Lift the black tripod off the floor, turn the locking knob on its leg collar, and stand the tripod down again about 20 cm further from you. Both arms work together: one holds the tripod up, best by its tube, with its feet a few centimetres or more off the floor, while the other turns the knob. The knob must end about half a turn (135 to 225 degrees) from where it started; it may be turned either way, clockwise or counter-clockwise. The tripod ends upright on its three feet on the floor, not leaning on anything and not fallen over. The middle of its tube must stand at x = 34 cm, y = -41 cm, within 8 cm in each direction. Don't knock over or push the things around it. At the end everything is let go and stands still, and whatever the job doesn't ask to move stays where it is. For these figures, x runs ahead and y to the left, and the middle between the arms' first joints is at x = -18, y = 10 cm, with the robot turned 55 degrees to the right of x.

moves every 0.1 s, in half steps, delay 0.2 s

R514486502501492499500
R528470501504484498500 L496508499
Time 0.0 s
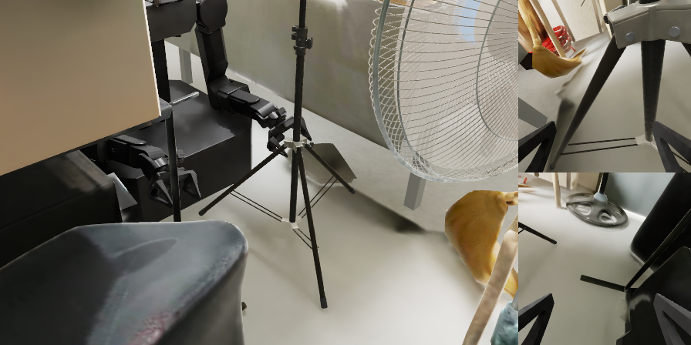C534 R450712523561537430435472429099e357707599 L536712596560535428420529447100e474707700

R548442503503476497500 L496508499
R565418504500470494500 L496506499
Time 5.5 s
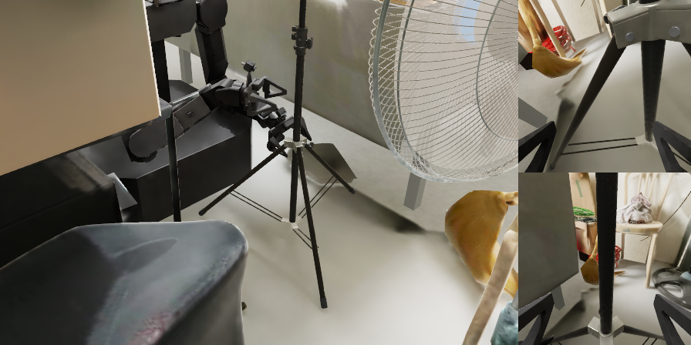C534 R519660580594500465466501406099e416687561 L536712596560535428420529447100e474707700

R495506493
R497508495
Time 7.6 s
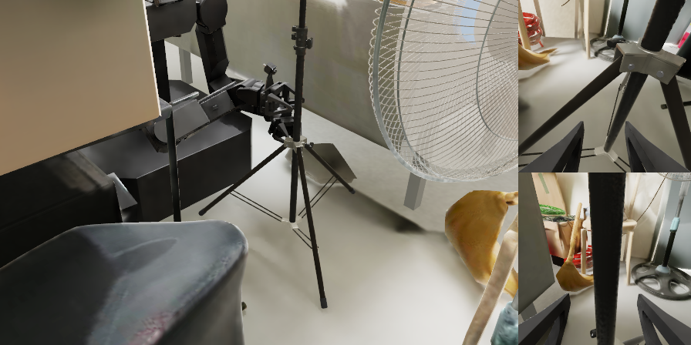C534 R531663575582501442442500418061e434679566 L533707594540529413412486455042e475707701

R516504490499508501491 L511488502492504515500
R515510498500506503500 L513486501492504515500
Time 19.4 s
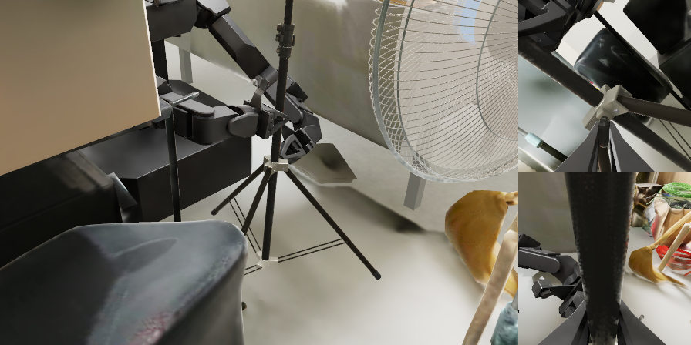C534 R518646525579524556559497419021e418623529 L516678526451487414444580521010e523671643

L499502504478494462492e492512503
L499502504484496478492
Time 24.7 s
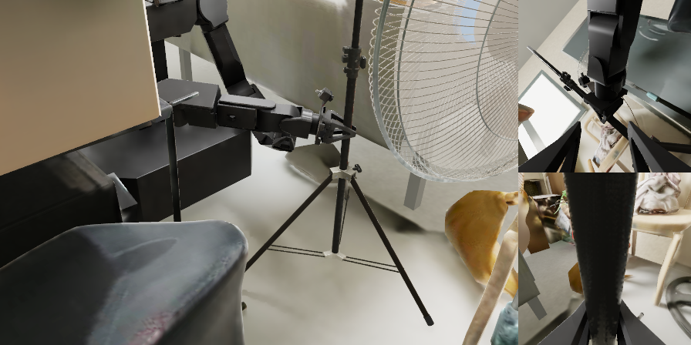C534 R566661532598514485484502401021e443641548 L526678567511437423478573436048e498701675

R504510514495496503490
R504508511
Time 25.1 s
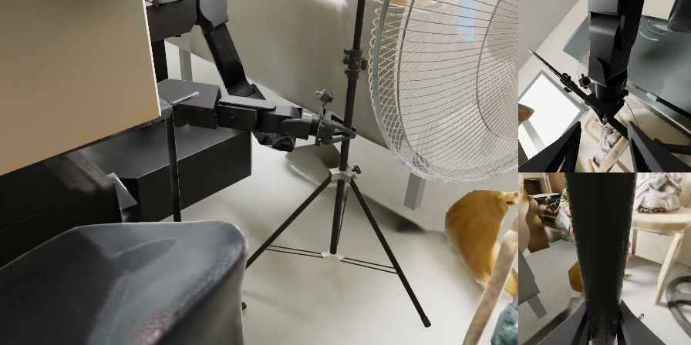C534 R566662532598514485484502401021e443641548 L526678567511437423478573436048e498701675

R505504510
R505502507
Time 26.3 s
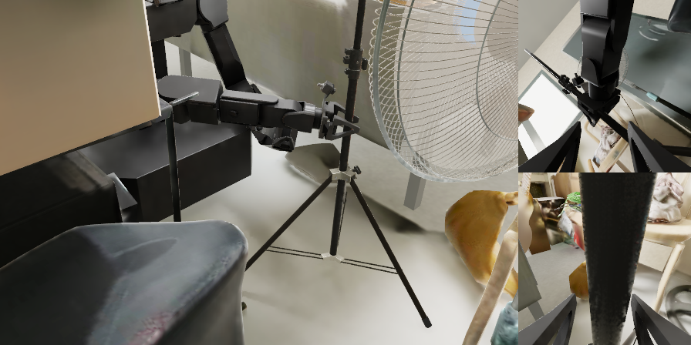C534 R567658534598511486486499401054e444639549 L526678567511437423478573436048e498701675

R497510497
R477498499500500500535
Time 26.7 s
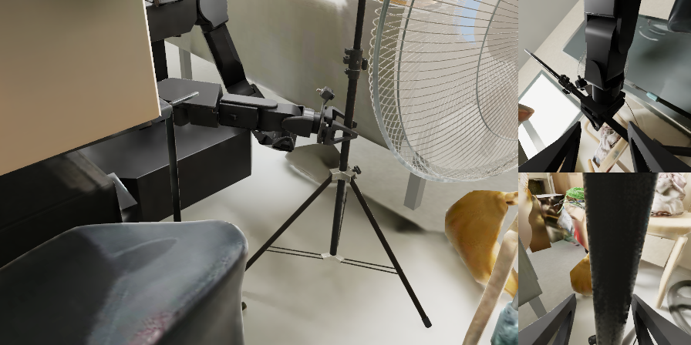C534 R567661535598513486486500401061e443641548 L526678567511437423478573436048e498701675

R444492509
R457484521
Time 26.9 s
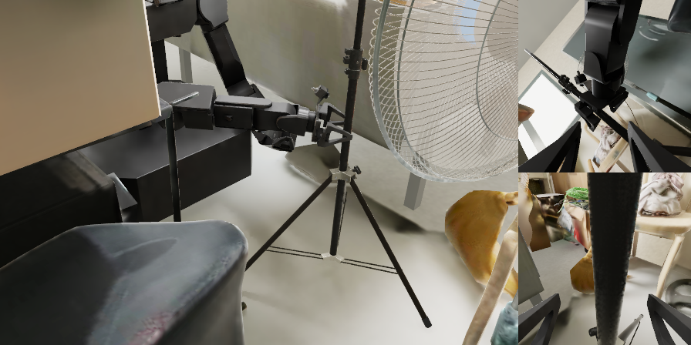C534 R562661535598514485485500401087e438643545 L526678567511437423478573436048e498701675

R473484519
R477490511
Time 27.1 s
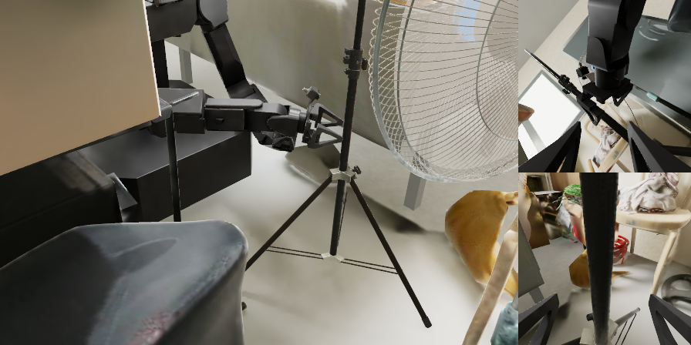C534 R556661535598515485485500401089e433645541 L526678567511437423478573436048e498701675

R475496502
R474498499
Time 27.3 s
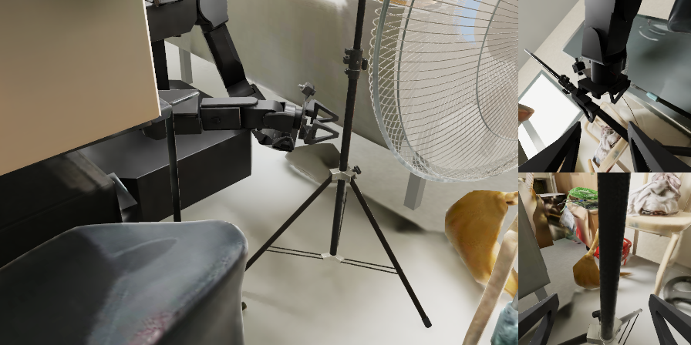C534 R554659537598514487487500401089e430646540 L526678567511437423478573436048e498701675

R477496499
R480496501
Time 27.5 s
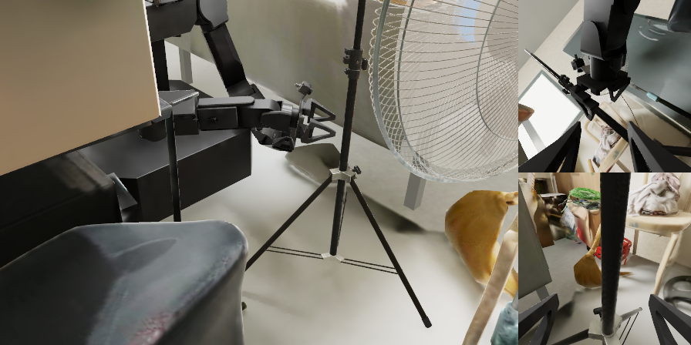C534 R552659537598514487487500401089e428647539 L526678567511437423478573436048e498701675

R482496500
R483498498
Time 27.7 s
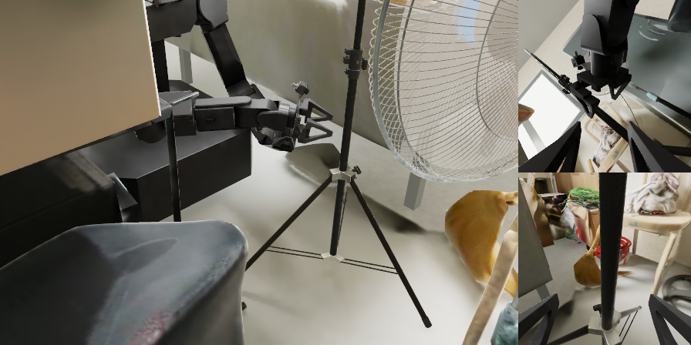C534 R550659538598514487487500401089e426647538 L526678567511437423478573436048e498701675

R484498497
R489500498
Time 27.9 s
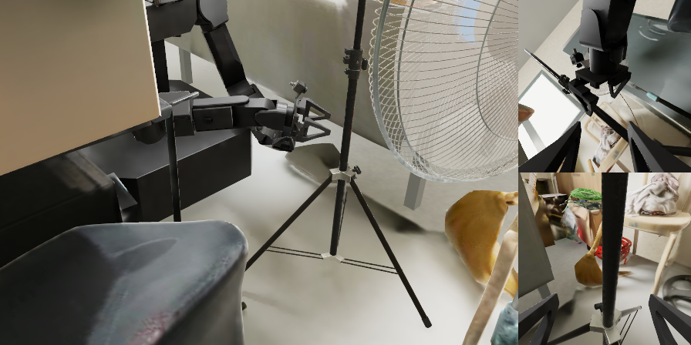C534 R549658538598514487487500401089e425647537 L526678567511437423478573436048e498701675

R493500496
R496502496
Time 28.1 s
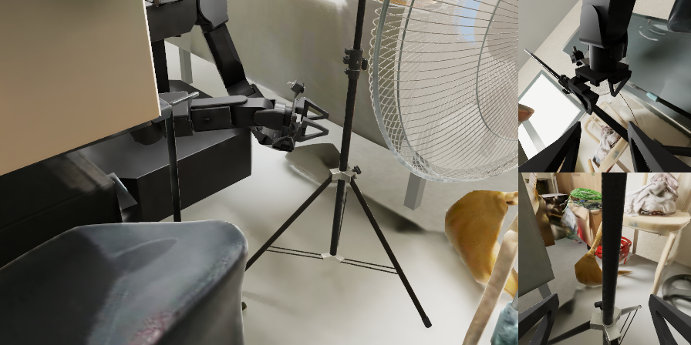C534 R548658538598514487487500401089e424648537 L526678567511437423478573436048e498701675

R495502493
R495502493
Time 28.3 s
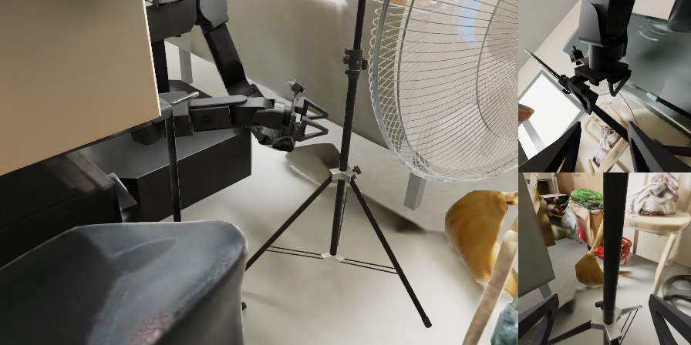C534 R548658539598514487487500401089e424648537 L526678567511437423478573436048e498701675

R495502493
R497502495
R498500496
hold
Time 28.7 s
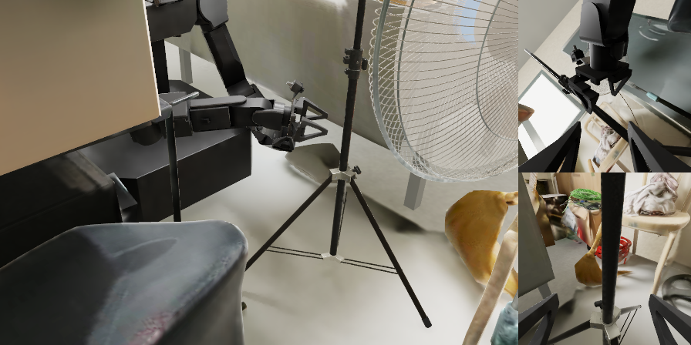C534 R547658538598514487487500401089e423648536 L526678567511437423478573436048e498701675

hold
hold
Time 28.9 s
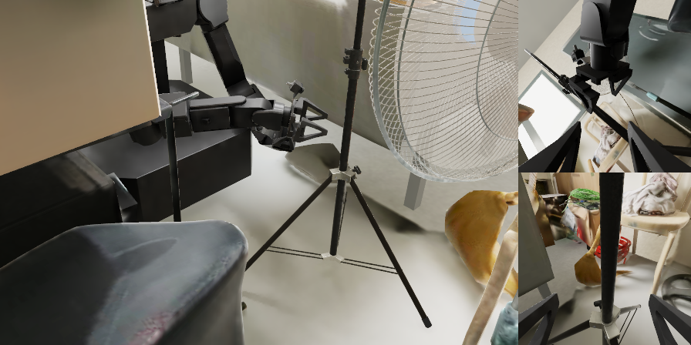C534 R547658538598514487487500401089e423648536 L526678567511437423478573436048e498701675

hold
hold
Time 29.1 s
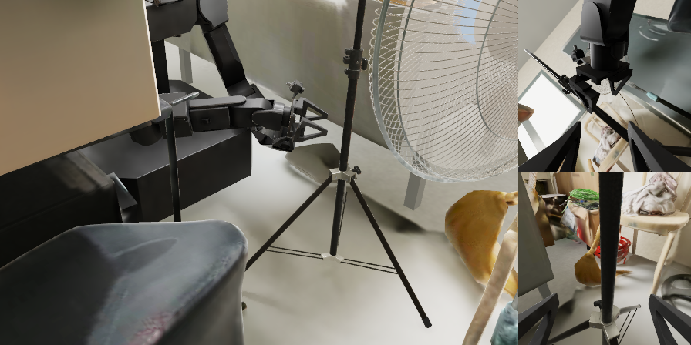C534 R547658538598514487487500401089e423648536 L526678567511437423478573436048e498701675

hold
hold
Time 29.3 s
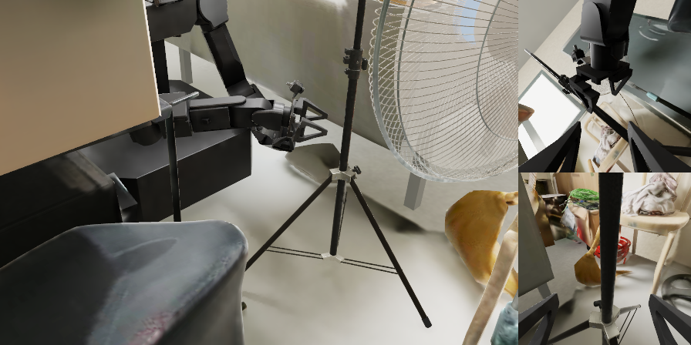C534 R547658538598514487487500401089e423648536 L526678567511437423478573436048e498701675

hold
hold
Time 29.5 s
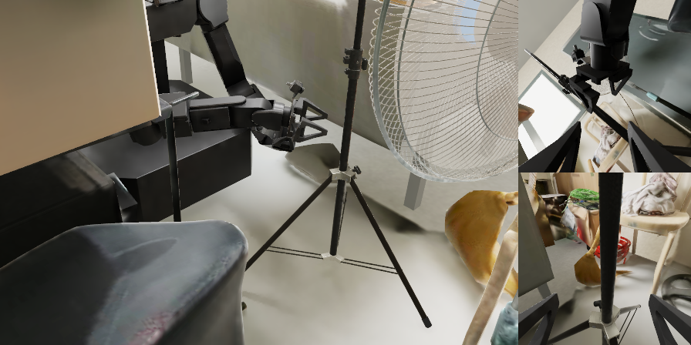C534 R547658538598514487487500401089e423648536 L526678567511437423478573436048e498701675

hold
hold
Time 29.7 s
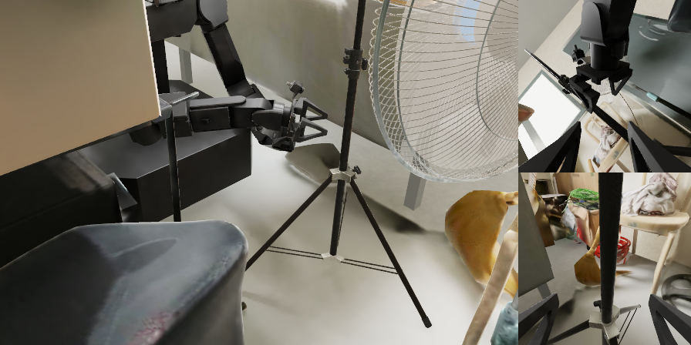C534 R547658538598514487487500401089e423648536 L526678567511437423478573436048e498701675

hold
hold
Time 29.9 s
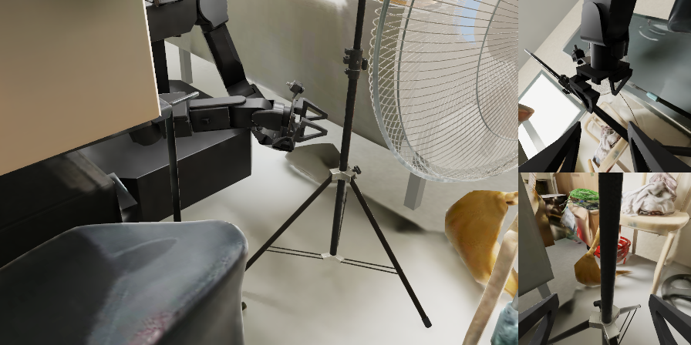C534 R547658538598514487487500401089e423648536 L526678567511437423478573436048e498701675

done
